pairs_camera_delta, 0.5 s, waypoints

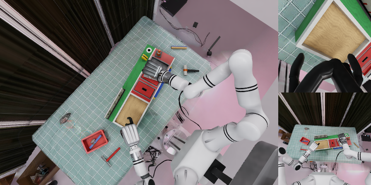R 73 -113 954, -3 23 97, -90 -43 7, 35, tips -23 90 124, -43 117 151, -31 77 82, -45 76 74, -65 69 67. L -53 198 939, 13 -21 97, -19 -96 -19, 85, tips 26 78 135, 43 150 147, 39 79 96, 49 70 65, 58 73 48. Camera 1123, -1 -15 -99

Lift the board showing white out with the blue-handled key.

R: position x=-25 y=+52 z=+5 rotation rx=-4.7 ry=-1.3 rz=+4.0 grip=-35 thumb thumb_x=+0 thumb_y=+0 thumb_z=+1 little little_x=+0 little_y=+0 little_z=+0 | L: position x=+0 y=+0 z=+0 grip=+4 thumb thumb_x=+0 thumb_y=+0 thumb_z=+0 index index_x=+0 index_y=-1 index_z=+0 ring ring_x=+0 ring_y=+0 ring_z=+0
